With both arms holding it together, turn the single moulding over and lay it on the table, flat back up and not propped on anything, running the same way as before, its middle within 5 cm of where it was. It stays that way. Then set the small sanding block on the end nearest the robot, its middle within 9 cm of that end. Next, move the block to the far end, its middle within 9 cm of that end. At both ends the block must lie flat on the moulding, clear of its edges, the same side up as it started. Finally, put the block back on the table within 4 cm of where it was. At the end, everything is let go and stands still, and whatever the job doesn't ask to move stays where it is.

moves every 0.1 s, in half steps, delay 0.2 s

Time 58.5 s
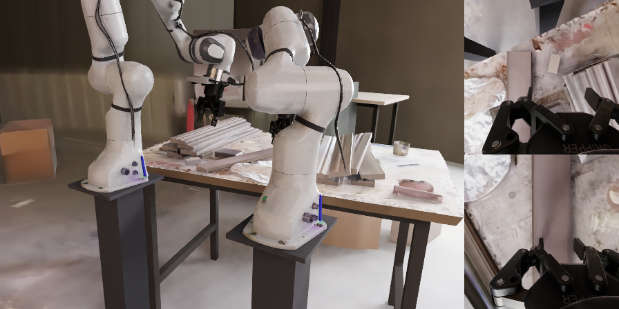C516 R549601631475595482436498577055e535490536 L471572596478596481435500576089e413442541

R498482476499502493500 L446448571
R502484476499502493500 L455458560
R500484475499502493500 L451456562
R499482474498502492500 L448456563
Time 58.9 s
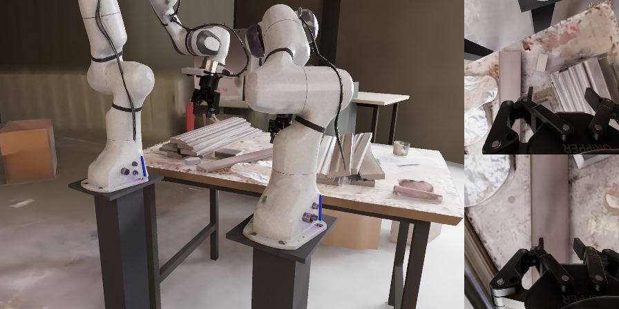C516 R547600630475595482437498577055e534488536 L466565603478596481435500576089e410441539

R495480472498502492500 L442450571
R499482474499502493500 L451460558
R494482474499502493500 L449458558
R492482470499502493500 L443458560
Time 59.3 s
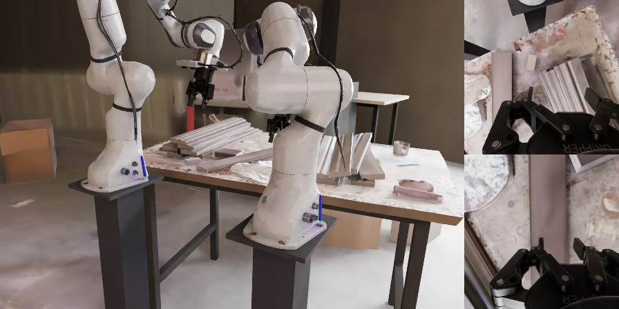C516 R545599629476595483437498578055e533486535 L460558611478596481435500576089e408441538

R488480468499502493500 L436452565
R493482471499502493500 L446462555
R488480468500502491500 L443460555
R484480463500502491500 L439456555
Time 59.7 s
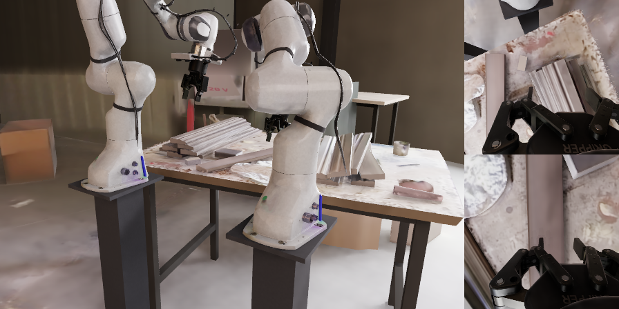C516 R542597628476596483438498578055e531484533 L454552618478596481435500576089e407442537

R476478461500502491500 L431450562
R482480462499502493500 L441462552
R475478458499502493500 L436460549
R468476455500504491500 L431458546
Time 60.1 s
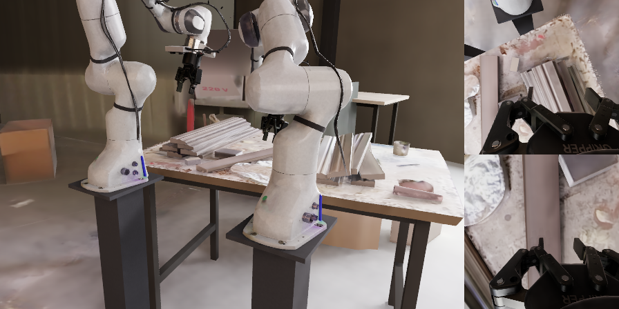C516 R538596627477596484439498579055e529480531 L447545624478596481435500576089e406442537

R459476451500504491500 L422452548
R466478455500502491500 L435462542
R455478449500502491500 L450474532
R448478445500502491500 L465488522
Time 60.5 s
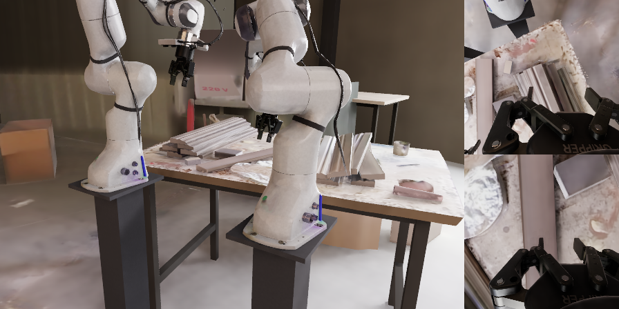C516 R531594624478596485440499580055e526476528 L439538629478596481435500576089e405442537

R438476440502504492500 L472496517
R453480448502502492500 L476500514
R448480445502502492500 L476500514
R445480443502502492500 L478502515
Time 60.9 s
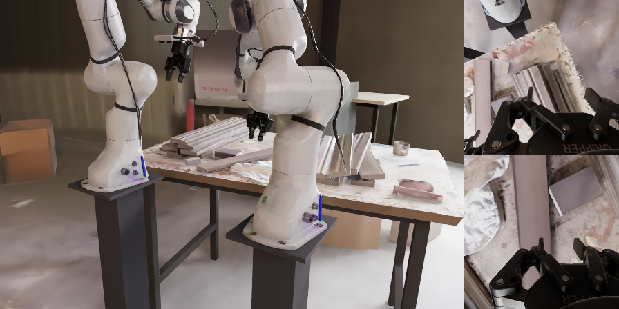C516 R521592620480597486441499581055e522472523 L436535631479596481435500576089e404442536

R435480440502504492500 L478502515
R451482449501502494500 L479502513
R445484446501502494500 L479502513
R444486445504502493500 L483502513
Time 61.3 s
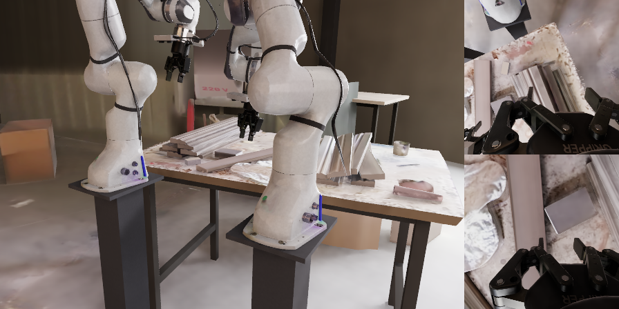C516 R511591615482597487442500582055e518467519 L435535631479596481435500576089e404442536

R436486443504504493500 L490502510
R448488450503502495500 L496504507
R444488448503502495500 L502504505
R443488447504502493500 L504506505
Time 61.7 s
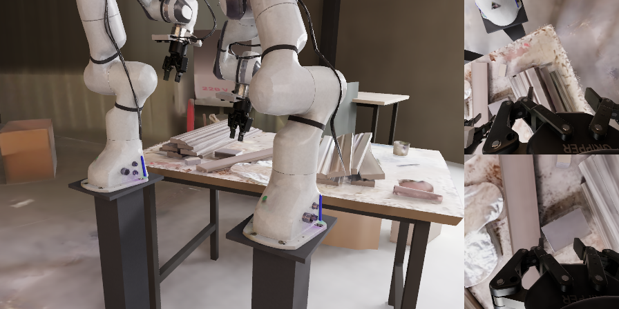C516 R501590610483598488444500583055e515464514 L433535632478596481436500577089e405442536

R435490445504502493500 L504504505
R450490451501502494500 L503504502
R445492451503502495500
R445494451504502493500
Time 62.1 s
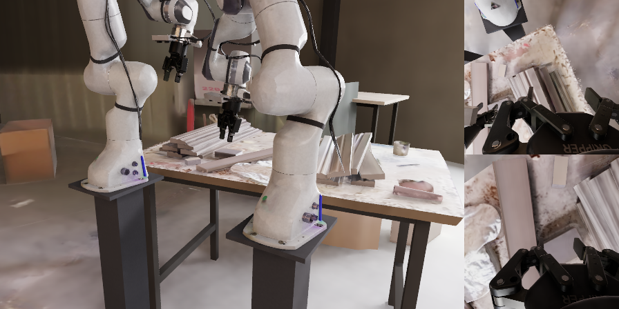C516 R490590604484598490445500584055e513462510 L433535633477595481436500577089e405442537

R437496448504502493500
R452496455504502493500
R448500454504502493500
R446504453504502493500
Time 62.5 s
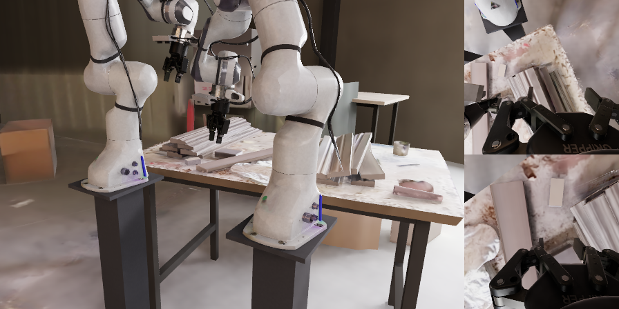C516 R480590599486599490446501584055e510461507 L433536633477595480436500577089e405441538

R441506453504504493500
R453504457504502493500
R463512463506502494500
R476516470505500496500
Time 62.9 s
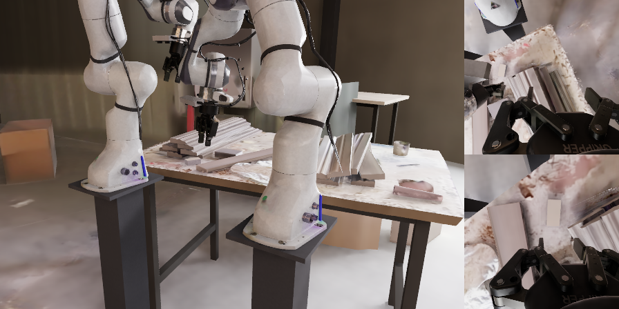C516 R469592594488599492448501585055e507461505 L433536633477595480436500577089e405441538

R484522475503500495500
R488522480503500495500
R492522486503500495500
R493522489503500495500
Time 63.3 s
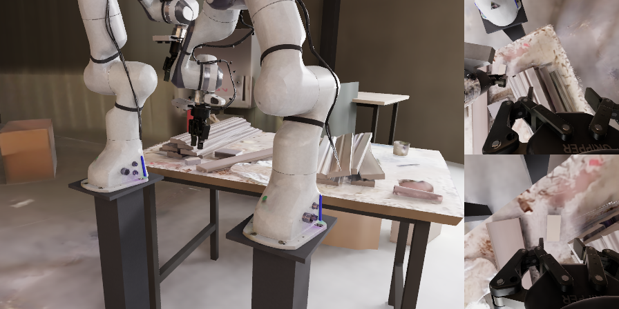C516 R463594590488599493449500586055e504461504 L433536633477595480436500577089e405441538

R494520490503500495500
R494520490503500495500
R493518492
R493516492
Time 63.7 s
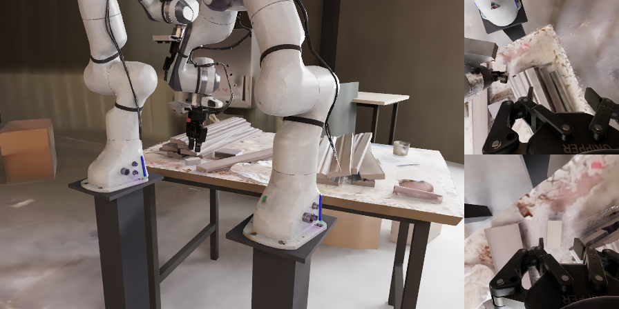C516 R461596589489599493449500586055e503462504 L433536633477595481436500577089e405442538

R497512494
R500510496
R504506498
R504504498
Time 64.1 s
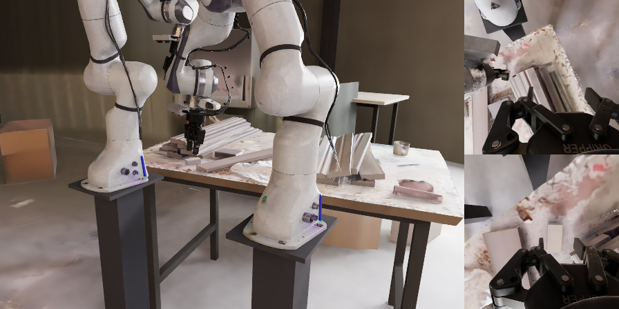C516 R459598588490599493449500586055e502463504 L433535633477595481436500577089e405442538

R504504498
R505504498
R505504498
R505504496
R502502497
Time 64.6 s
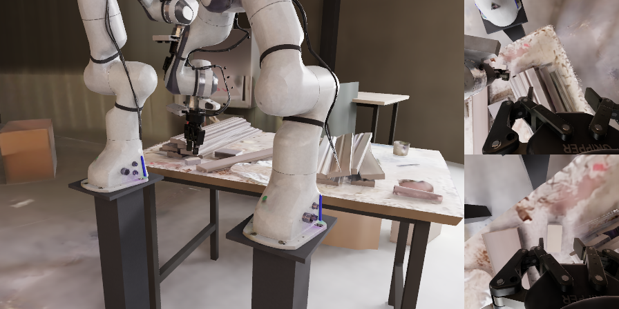C516 R460598588490599494449500586055e502463504 L433536633477595481436500577089e405442538

R502502497
hold
hold
hold
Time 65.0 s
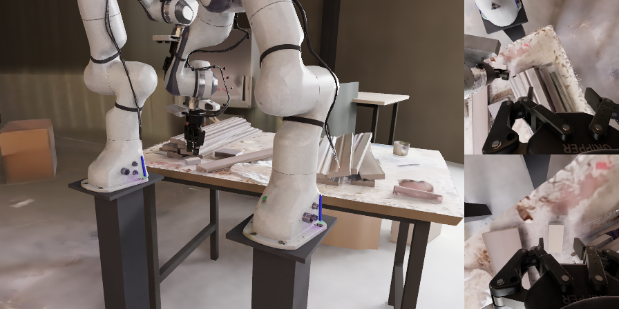C516 R460599588491599494449500586055e502463504 L433536633477595481436500577089e405442538

hold
R491504495501504498494
R482510487501506498494
R482510487501506498495
R487518490
R497524498
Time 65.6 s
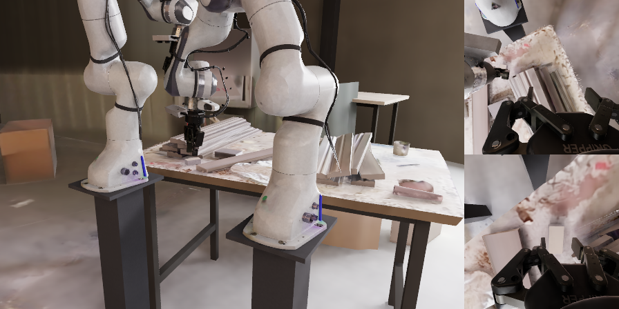C516 R459599587491599495451500587049e501463504 L433535633477595481436500577089e405442537

R503522502
R504522505
R502522505
R502520505
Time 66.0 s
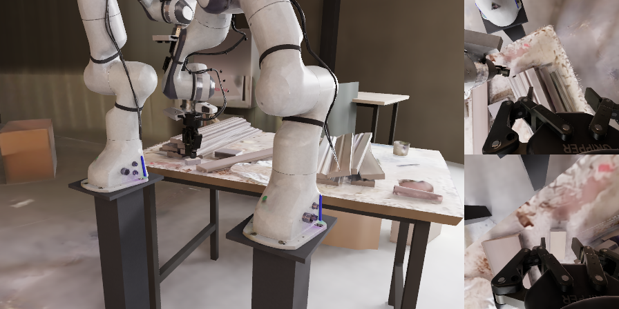C516 R458602586492600495451500587049e500464504 L433535633477595481436500577089e405442537

R500520504
R497522505
R497518505
R497514505
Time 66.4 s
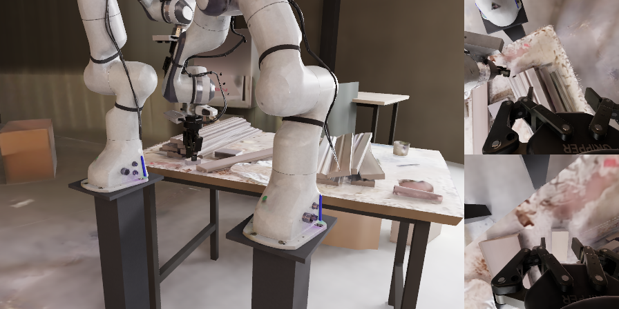C516 R459604586493600496451501587049e499465505 L433535633477595481436500577089e405442537

R496508507
R494504506
R494502506
R494502506
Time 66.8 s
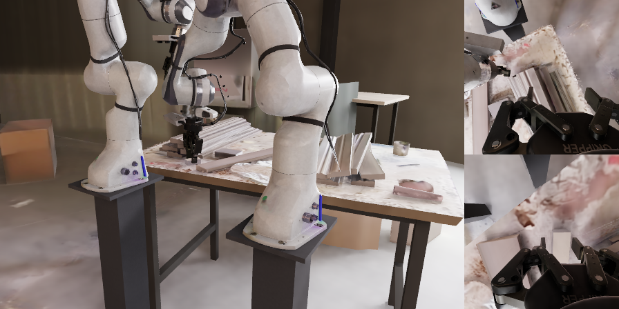C516 R459606586494600496451501587049e498466505 L433535633477595481436500577089e405442537

R494502506
R494502506
R494502506
R495502504
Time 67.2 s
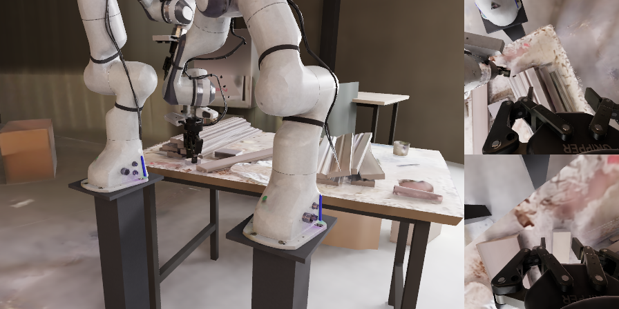C516 R459606586493600495452501588049e499466506 L433536633477595481436500577089e405442537

R496502502
hold
hold
hold
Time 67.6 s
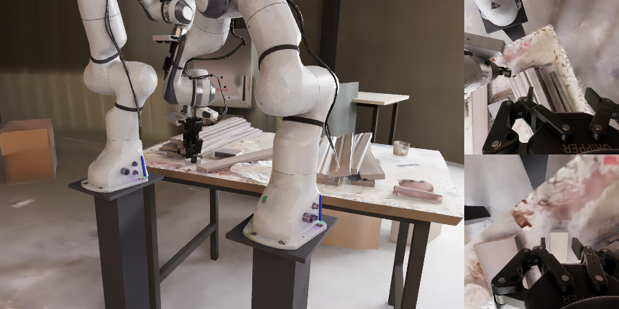C516 R458606587492600495452500588049e499466506 L433536633477595481436500577089e405442537

hold
hold
R501498498500500500460
R501498498500500500460
R501498498500500500460
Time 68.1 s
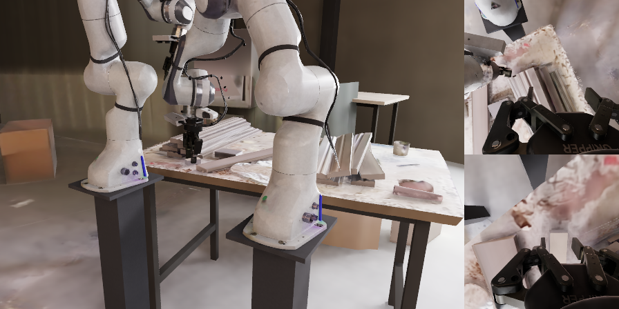C516 R458607587492600495452500587049e499466506 L433536633477595481436500577089e405442537

R501498498500500500468
R502498497500500500471
R502498497500500500471
R502498497500500500471
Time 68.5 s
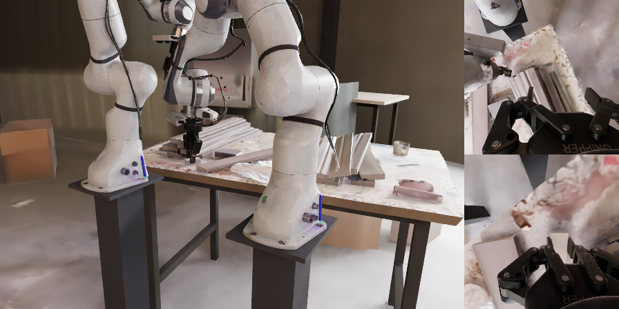C516 R458606587492600495452500587029e499466506 L433536633477595481436500577089e405442537

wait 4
R502488497
R502476497
R502454497
R502432497
R524424482498492499490
R550426464499486497490
R564440456500482496490
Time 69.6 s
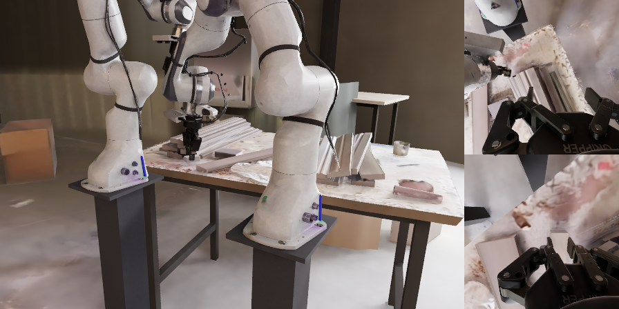C516 R457602587490599495451500587029e500464505 L433536633477595481436500577089e405442538

R581460442500482496490
R587476435502482497490
R586486436502484497490
R582498445504484498490
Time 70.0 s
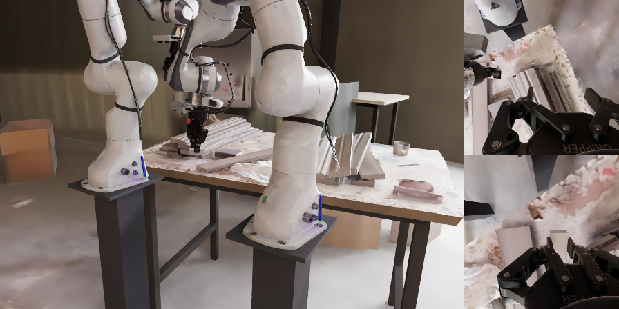C516 R464595582490599493445500584029e506458500 L433536633477595481436500577089e405442538

R572504453504486498490
R562508464505486496490
R551508471505488496490
R541504477506490497490
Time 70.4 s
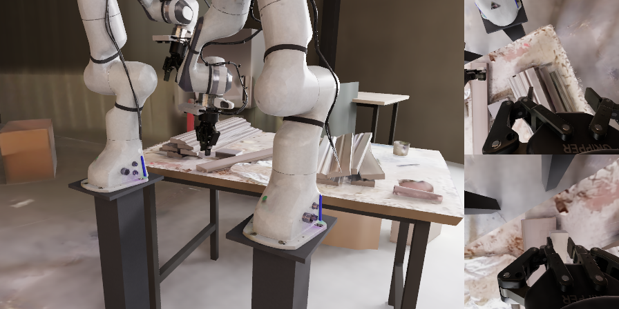C516 R474596574491599491440501580029e511454496 L433536633477595481436500577088e405442538

R531500485505492498490
R521500491505494498490
R515502497505496498490
R509504500
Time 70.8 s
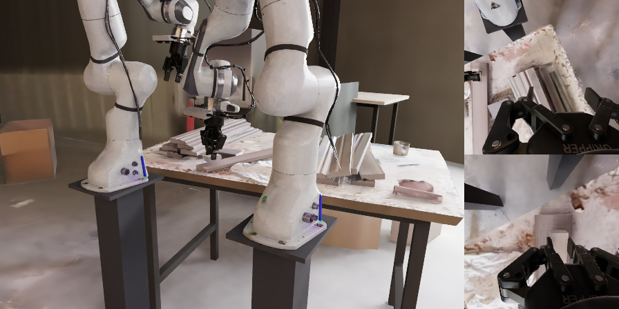C516 R479598570492599491437502577029e513453496 L433536633477595481436500577088e405442538

R505508503
R503512502
R504512505
R504514505
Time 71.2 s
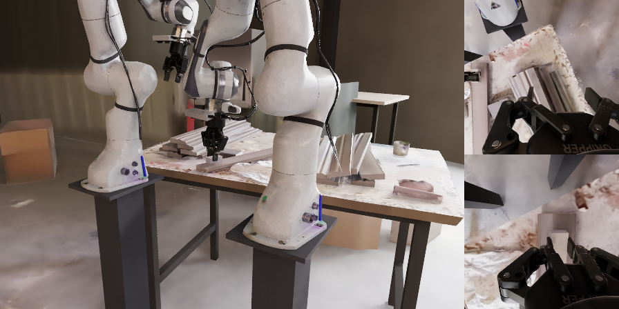C516 R480599570492599491436501577029e513453496 L433536633477595481436500577088e405442538

R503512506
R502510508
R502510508
R502508508
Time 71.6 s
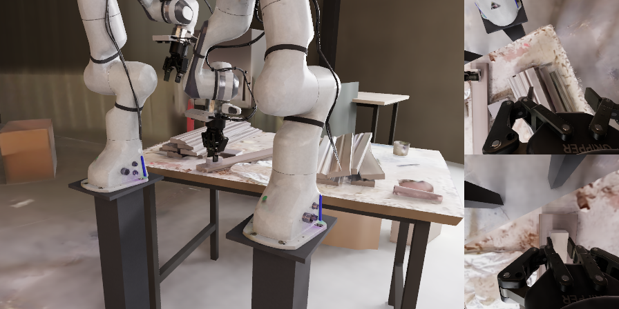C516 R480600569492599492436501577029e513453496 L433536633477595481436500577088e405442538

R502508505
R502506504
hold
hold
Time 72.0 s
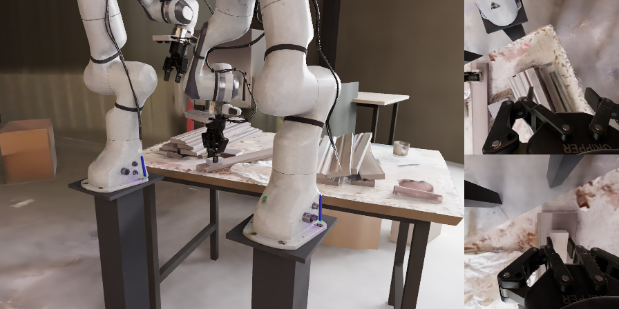C516 R480601570492599493436500577029e513453497 L433536633477595481436500577088e405442538

hold
hold
R500498500500500500531
R500498500500500500531
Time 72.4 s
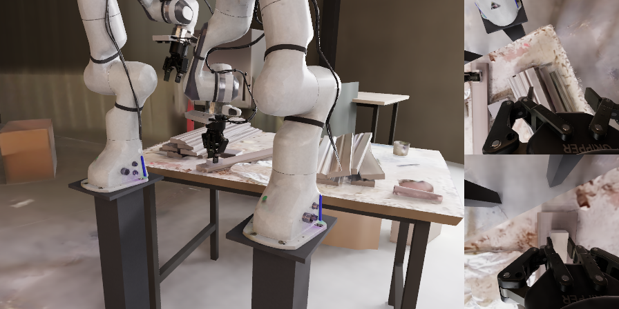C516 R481601570492599493436500577029e513453497 L433536633477595481436500577088e405442538

R500498500500500500531
R500498500500500500523
R500498500500500500510
hold
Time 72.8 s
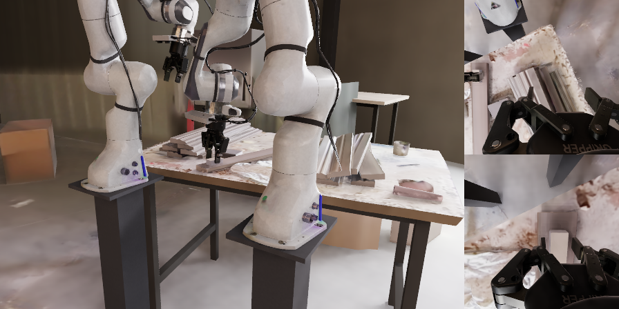C516 R481601570492599493436500577054e513453497 L433536633477595481436500577088e405442538

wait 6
R500500500
R500502500
hold
hold
hold
hold
R500502500500500500460
R500502500500500500460
R500502500500500500460
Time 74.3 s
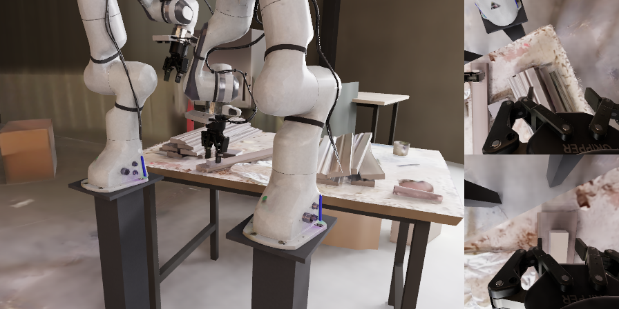C516 R481601570492599493436500577059e513453497 L433536633477595481436500577088e405442538

R500502500500500500460
R500502500500500500471
R500502500500500500471
R500502500500500500471
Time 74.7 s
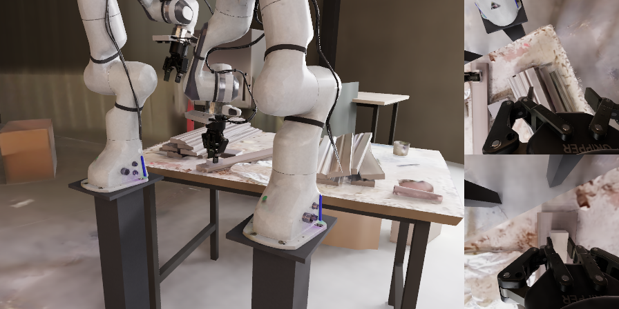C516 R481601570492599493436500577029e513453497 L433536633477595481436500577088e405442538

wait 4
R500490500
R500478500
R523470520
R546462537
R565456555
R555458545
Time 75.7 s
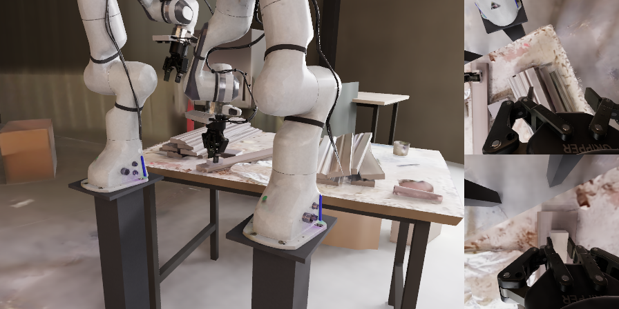C516 R481601571492599494436500576029e513453497 L433536633477595481436500577088e405442538

R557462546
R557468546
R563472552
R552476543
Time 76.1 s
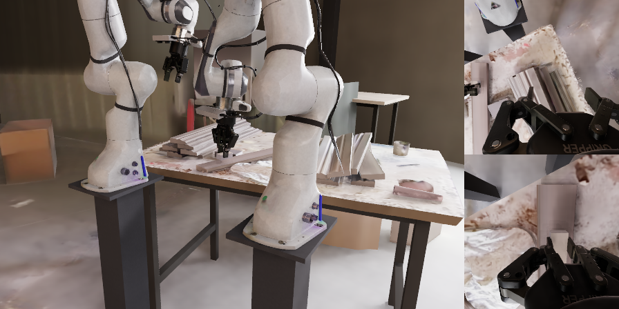C516 R491598579492600495436499577029e516453499 L433536633477595481436500577088e405442538

R556482548
R559486554
R566490562
R556494552
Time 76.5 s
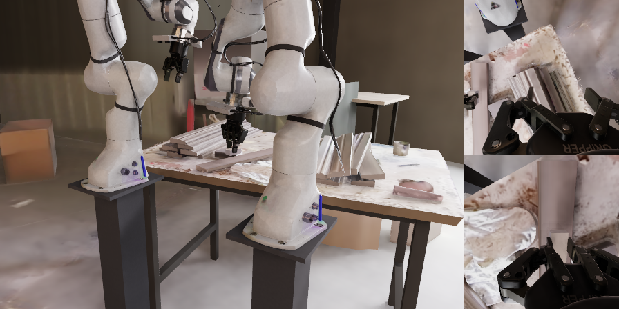C516 R499595585491599495436498577029e519453500 L433536633477595481436500577088e405442538

R558496556
R561498559
R567496565
R555496554
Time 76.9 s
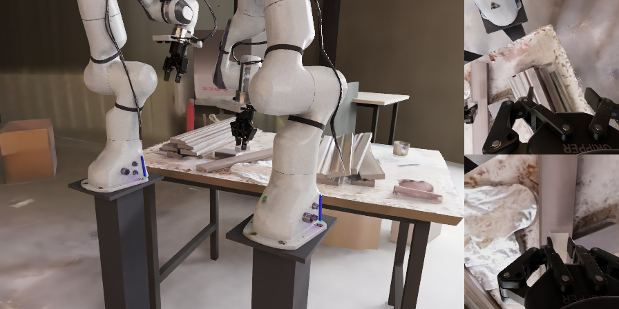C516 R508594592491599495436498577029e521455504 L433536633477595481436500577088e405442538

R557496558
R559496558
R566494567
R554494556
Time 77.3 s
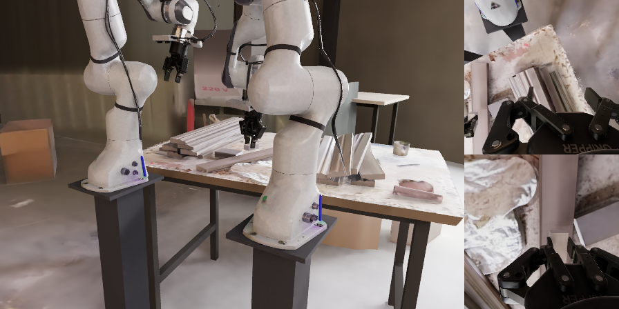C516 R517594600491599495436498577029e523458509 L433536633477595481436500577088e405442538

R557496558
R558498560
R564496566
R551496556
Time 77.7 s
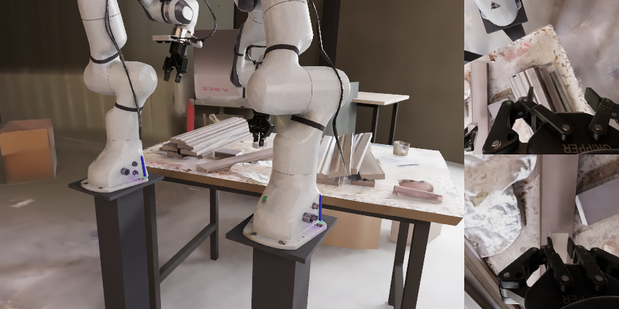C516 R526594607491600495436498577029e525461513 L433536633477595481436500577088e405442538

R554498558
R557498562
R563498568
R551496556
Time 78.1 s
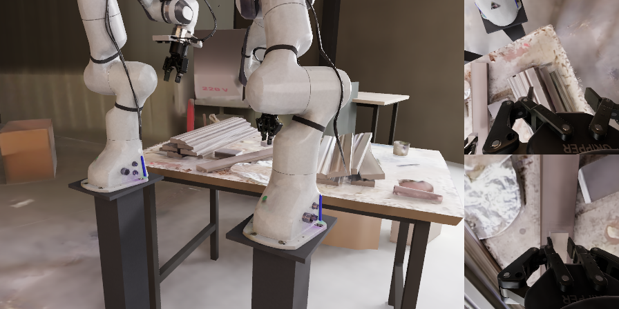C516 R536594615492600495436499577028e527465518 L433536633477595481436500577088e405442538

R553498560
R554498563
R559498570
R547498559
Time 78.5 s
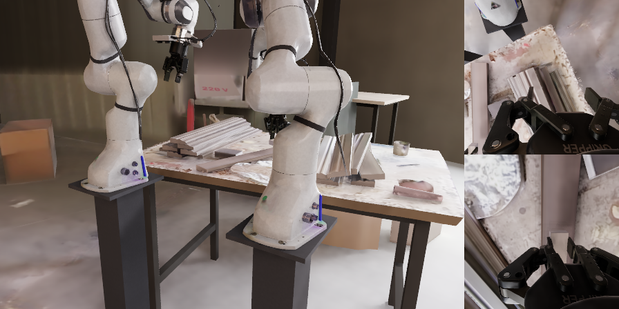C516 R545594622492600495436499577028e531470523 L433536633477595481436500577088e405442538

R550500563
R551502563
R556502571
R542500560
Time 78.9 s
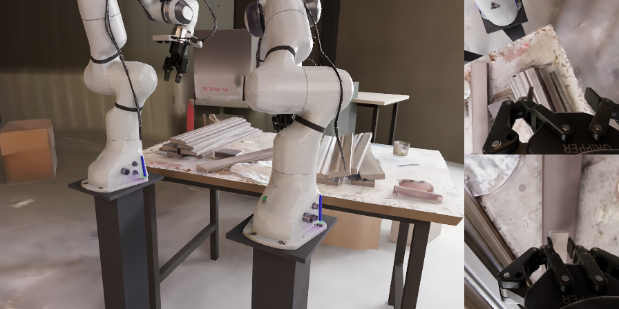C516 R554595629493600494436500577028e534476528 L433536633477595481436500577088e405442538

R542506560
R537508556
R534508554
R529506551
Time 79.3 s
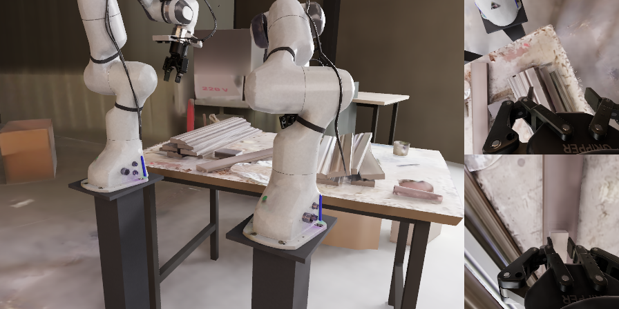C516 R563596637493600494436500577028e539483533 L433536633477595481436500577088e405442538

R523504545
R517502539
R507506529
R497508521
